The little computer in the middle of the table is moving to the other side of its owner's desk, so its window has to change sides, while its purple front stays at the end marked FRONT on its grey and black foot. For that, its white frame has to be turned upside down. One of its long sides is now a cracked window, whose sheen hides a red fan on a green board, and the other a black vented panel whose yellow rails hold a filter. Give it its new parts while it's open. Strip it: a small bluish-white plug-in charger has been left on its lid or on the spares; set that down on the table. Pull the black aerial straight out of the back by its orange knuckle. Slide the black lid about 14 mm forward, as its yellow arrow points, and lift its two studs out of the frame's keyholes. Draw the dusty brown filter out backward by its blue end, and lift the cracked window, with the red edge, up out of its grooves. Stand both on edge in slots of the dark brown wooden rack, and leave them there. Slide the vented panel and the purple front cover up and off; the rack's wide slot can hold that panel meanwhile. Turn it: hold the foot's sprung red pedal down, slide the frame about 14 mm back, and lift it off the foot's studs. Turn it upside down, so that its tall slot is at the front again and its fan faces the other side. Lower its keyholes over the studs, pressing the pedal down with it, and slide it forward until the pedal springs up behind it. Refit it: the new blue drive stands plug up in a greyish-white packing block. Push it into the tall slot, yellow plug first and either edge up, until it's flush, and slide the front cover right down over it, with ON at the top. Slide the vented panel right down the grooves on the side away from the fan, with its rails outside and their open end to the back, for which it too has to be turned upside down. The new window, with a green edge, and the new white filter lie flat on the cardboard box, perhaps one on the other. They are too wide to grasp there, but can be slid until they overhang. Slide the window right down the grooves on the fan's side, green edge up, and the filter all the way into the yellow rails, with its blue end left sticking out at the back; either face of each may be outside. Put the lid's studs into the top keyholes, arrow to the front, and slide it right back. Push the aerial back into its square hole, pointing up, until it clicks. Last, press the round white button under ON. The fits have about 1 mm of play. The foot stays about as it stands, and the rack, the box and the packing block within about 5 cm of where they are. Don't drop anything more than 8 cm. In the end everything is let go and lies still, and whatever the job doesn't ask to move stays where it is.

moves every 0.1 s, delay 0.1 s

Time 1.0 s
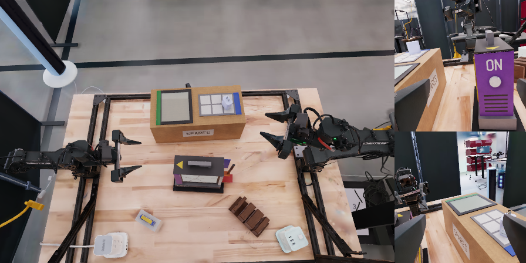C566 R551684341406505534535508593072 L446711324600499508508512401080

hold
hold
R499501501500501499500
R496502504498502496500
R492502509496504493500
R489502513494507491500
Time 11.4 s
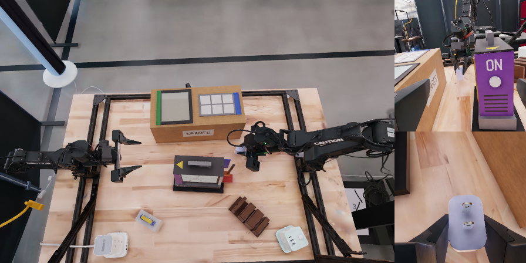C566 R542750341432572515523501597027 L446711324600499508508512401080

R500505500
R500504500
R500505500
R500505500
R500505500
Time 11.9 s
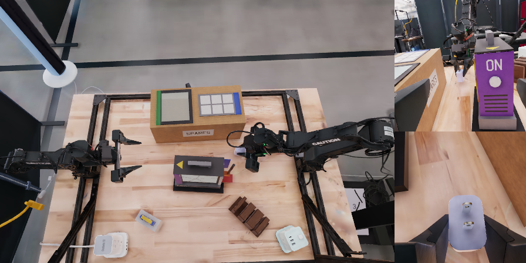C566 R541752341432572515523501597027 L446711324600499508508512401080

R500505500
R500505500
R500505500
R500503501
hold
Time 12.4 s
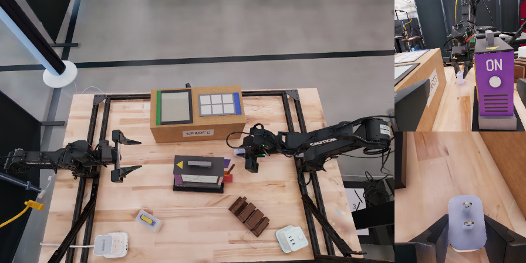C566 R541754341432572515523501597027 L446711324600499508508512401080

hold
hold
hold
R501500499500499500539 L506499498500500502464
R500500500500499500539 L511497497499501505464
R500500500501500500534 L513495496499501505476
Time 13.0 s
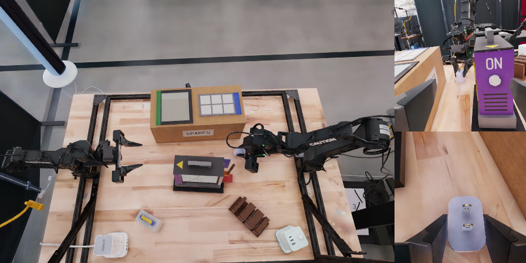C566 R541755341432572515523501597041 L448711324600502508507512401059

R500500500500500501514 L514495497499501505494
L514495496499501505500
L514496496499501505500
L514496495499501506500
L510497497499500504500
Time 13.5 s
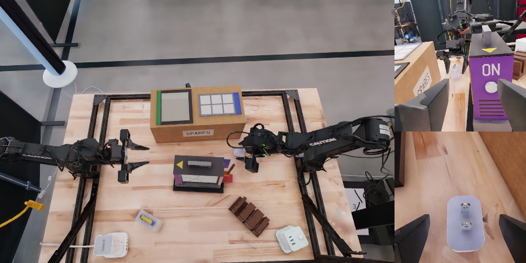C566 R542755341432572515523501597065 L454709322599511506504511401044

L509497498499500504500
L511498497499501504500
R502494499 L513496496499501505500
R504489498 L513496496499501506500
R506487498 L513496496499501506500
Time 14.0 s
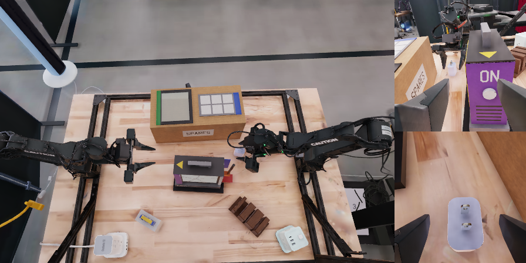C566 R542753341432571515522501597065 L460708321598520505503509400044

R506487499 L514496496499501505500
R506487499 L514496496499501505500
R504490499 L511497496500501504500
R503490499 L510497497499501504500
R503488498 L511497497499501505500
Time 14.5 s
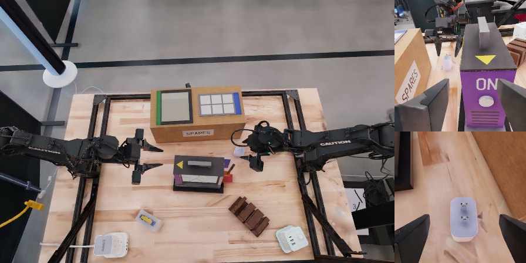C566 R545747340432572515522501597065 L467707320595530503501508400044

R503487497500500500479 L512496497499501505500
R502487497500500500479 L512496496499501505500
R500488496501499501486 L513496496499501505500
R499488495 L513496496499501505500
R498489493500499502500 L512496496499501505500
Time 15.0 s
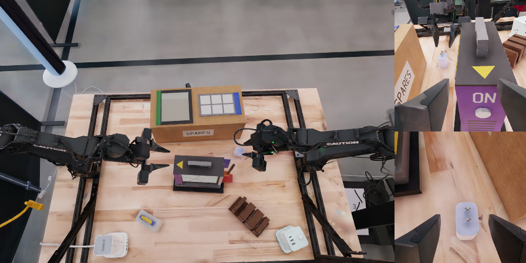C566 R545741339431571515521500598044 L473706318592538501499506400044

R497489493500499503500 L512496496499501505500
R496491491500499504500 L513495496499500506500
R496491490501499504500 L513496496499501506500
R496491489501498504500 L513495496499501505500
R497493490501498503500 L512497497499501505500
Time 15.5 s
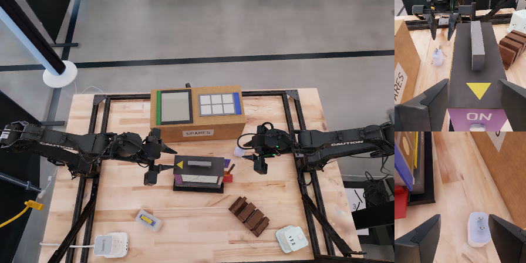C566 R544736334427567514519501598044 L479704316588547499497504400044

R496494490500499503500 L512497497499501505500
R495494489500499504500 L513496496499501505500
R494494488501498504500 L513495496499500505500
R495495488501498504500 L513495496499500506500
R495495488501498504500 L513496496499501506500
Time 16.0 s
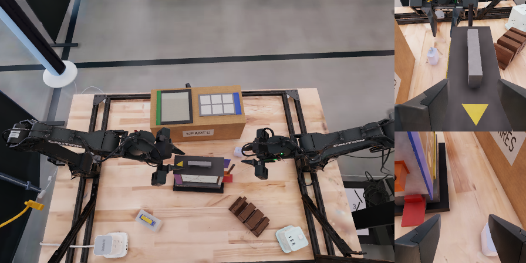C566 R541733328422562512515501599044 L486702315584555497496501400044

R496497490500498503500 L510497497499501504500
R496497490500499503500 L505499498
R496498489501499504500
R495498487501498504500
R495498489501498504500
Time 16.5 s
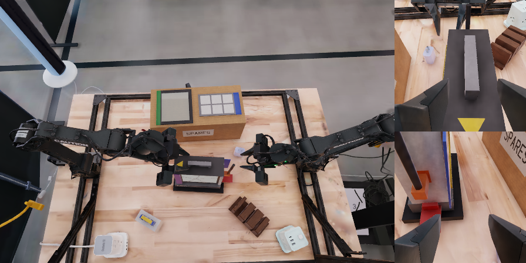C566 R539731323418556510512501599044 L489701314581559496495500400044

R496498490501498503500
R497499490501499503500
R497499491500499502500
R497499493500499502500
R497499494501499502500
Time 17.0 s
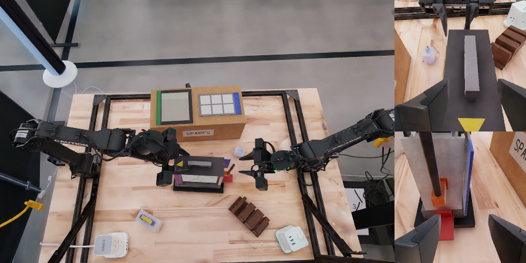C566 R537730318415551508509500600044 L489701314581559496495500400044

R498500494
R499500496500499501500
R498499496
R498500495500499502500
R498499496
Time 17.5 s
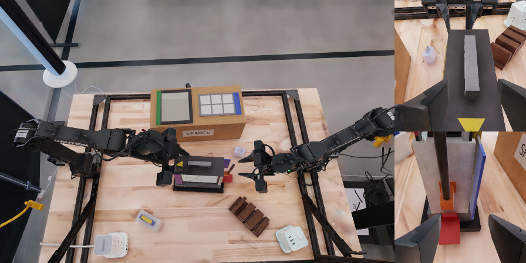C566 R536729315413549507508500600044 L489701314581559496495500400044

R498500496
R498500496501500501500
R498500495
R499500496500499502500
R499500496
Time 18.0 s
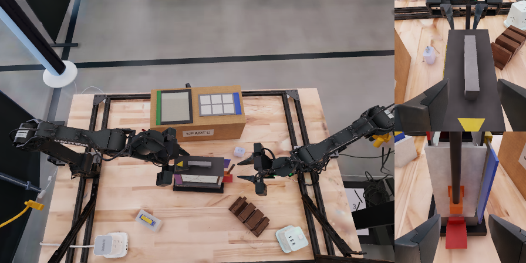C566 R535729312412546506507500600044 L489701314581559496495500400044

R498500496500499501500
R498499495
R498499496501499502500
R499500498
hold
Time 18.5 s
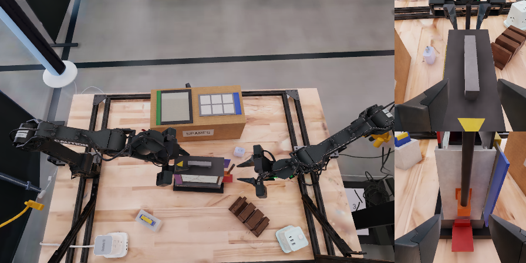C566 R534728311410544504505500600044 L489701314581559496495500400044

hold
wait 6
R495502501 L506502500
R490504501500501499500 L511504499
R488505501 L514504499500501499500
R490504501 L513503499
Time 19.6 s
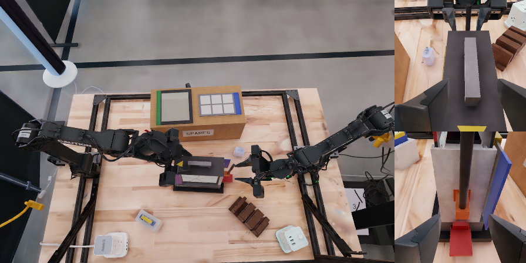C566 R532730311411545506506499600044 L492703314581559496495500400044

R491504501 L512504499
R490504500 L512505499
R489505501 L512506499
R489504501499501500500 L512507499
R489505500 L507504500
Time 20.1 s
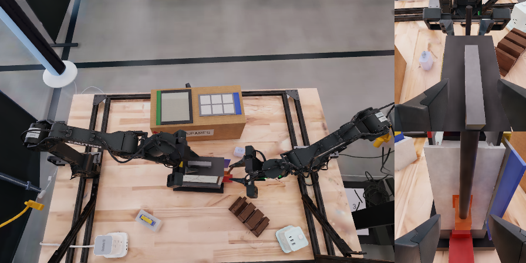C566 R527733312411545506507500600044 L498706313581559495495500400044

R489505499 L502500500
R493502500 L500499500501500499460
R498500500 L500499500501500499460
L500500500500500500469
L500500500500500500487
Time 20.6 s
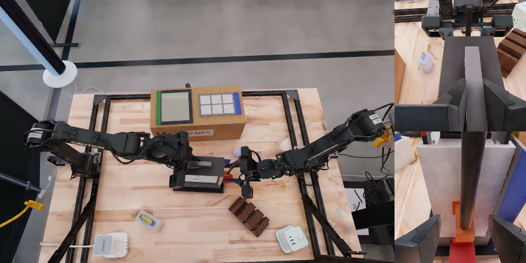C566 R524734312411545506507500600044 L499706313581558496494500400013

L501499500500500500487
L501500501500500500487
R500500500500500500460
R500500500500500500460
R500500500500500500469
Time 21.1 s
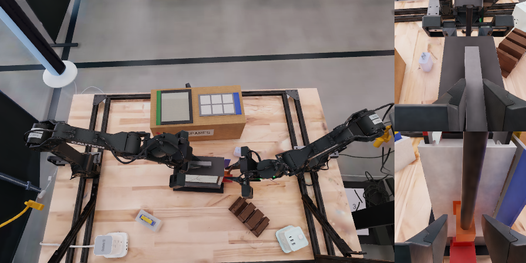C566 R524734312411545506507500600023 L499706313581558496495500400013

R500500500500500500485
R500500500500500500485
R500500500500500500485
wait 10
R505500500
R510501499
R512501499
R513502499
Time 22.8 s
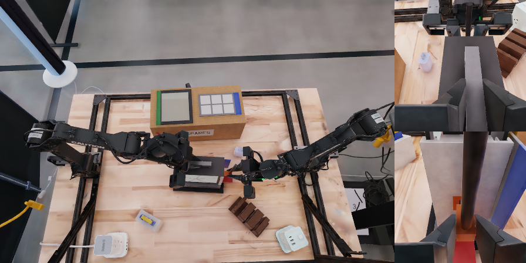C566 R527734311411545506507500600016 L499706313581558495494500400014

R508501500
R507500499
R508499499
R507500499
R504497500 L497500499
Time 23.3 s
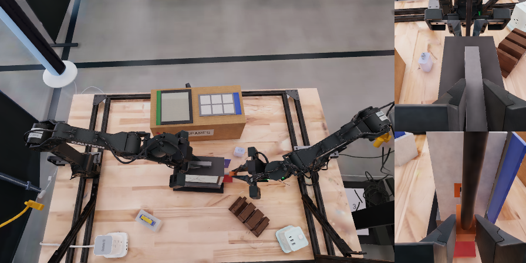C566 R531734311411545506506500600016 L499706313581558495494500400014

R503494500 L495500500
R502492500 L495500500
R501494500 L497500501
R501495499 L497501501
R502495499 L496500500
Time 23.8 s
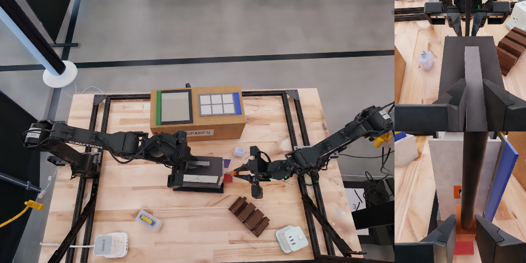C566 R532732311411546506507500600016 L497706314581558495494500400014

R501494500 L496500500
R501494500 L496500500
R501495500 L497501501
R500497500 L498500500
hold
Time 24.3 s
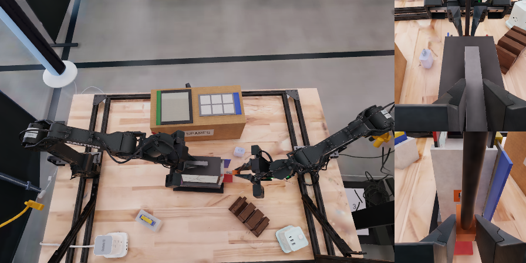C566 R533730311411546506507500600016 L496706314581558495494500400014

L500498500
L500496500
L500495499
L500494500
L499494500
